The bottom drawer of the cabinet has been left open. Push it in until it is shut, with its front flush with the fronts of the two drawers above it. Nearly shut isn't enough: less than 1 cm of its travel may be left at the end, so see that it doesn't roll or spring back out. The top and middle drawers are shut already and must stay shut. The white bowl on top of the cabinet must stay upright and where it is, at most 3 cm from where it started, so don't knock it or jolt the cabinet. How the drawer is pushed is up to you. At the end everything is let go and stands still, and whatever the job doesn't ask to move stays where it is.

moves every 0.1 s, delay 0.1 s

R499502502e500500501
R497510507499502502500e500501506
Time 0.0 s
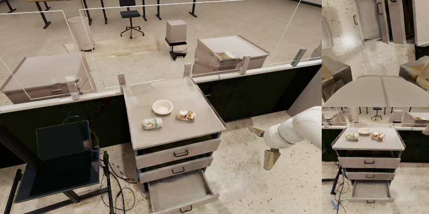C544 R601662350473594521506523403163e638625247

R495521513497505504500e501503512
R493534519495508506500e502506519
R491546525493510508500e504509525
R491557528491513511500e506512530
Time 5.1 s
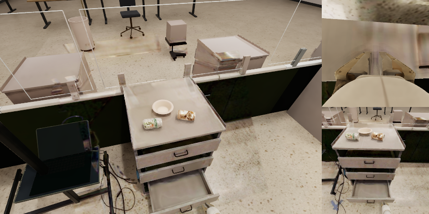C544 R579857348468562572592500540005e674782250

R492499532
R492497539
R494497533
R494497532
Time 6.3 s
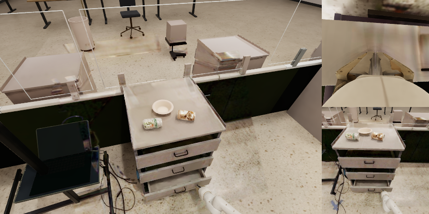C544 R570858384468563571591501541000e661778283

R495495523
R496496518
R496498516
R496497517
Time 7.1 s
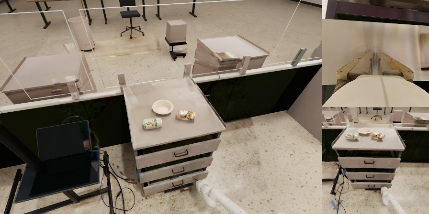C544 R567858396468563571591501541000e655775294

R499497508
R499497508
R499497508
R499497508
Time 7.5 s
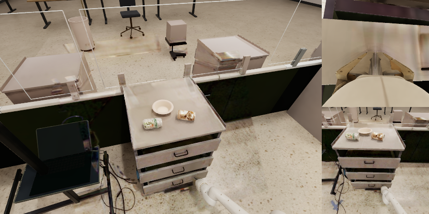C544 R567858398468562571591501541000e654774295

R499497506
R500496506
R500495506
R500495506
R500495506
R500495506
R500495506
R500495506
R503494493501500500540
R506492480501500500540
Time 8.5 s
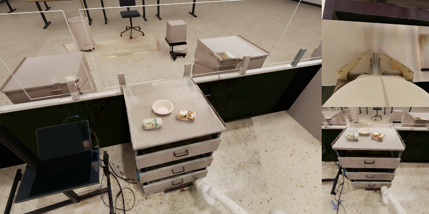C544 R566858398468562571591501541005e655774295

R510486467501500500540
R511480461500500500540
R511468464500501500540
R511459468500501500540
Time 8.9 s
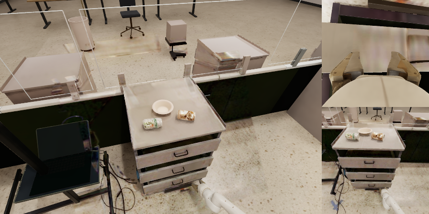C544 R569852385468562571591500541065e662774285

R508459479501500501540
R506463487501500500540
R504478495501500500540
R502491500501499500540
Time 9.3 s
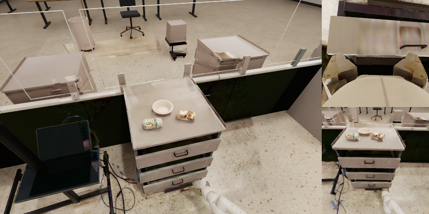C544 R572838376468562572591500540125e670769278

R501499501500500500530
R501500501500500500514
hold
hold
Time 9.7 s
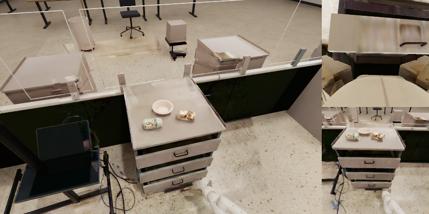C544 R572837376468562572591500541162e670768278

hold
hold
hold
hold
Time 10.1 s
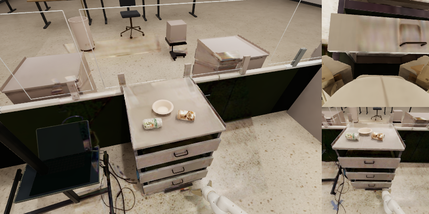C544 R572837376468562572591501541162e670768278

hold
hold
hold
hold
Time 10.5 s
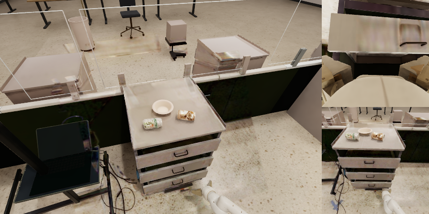C544 R572837377468562572591501541162e670768278

hold
hold
hold
hold
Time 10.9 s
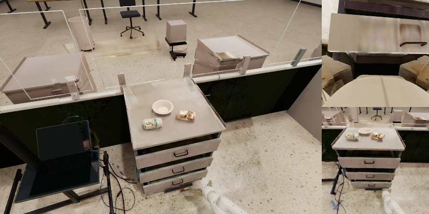C544 R572837377468562572591501541162e670768278

done
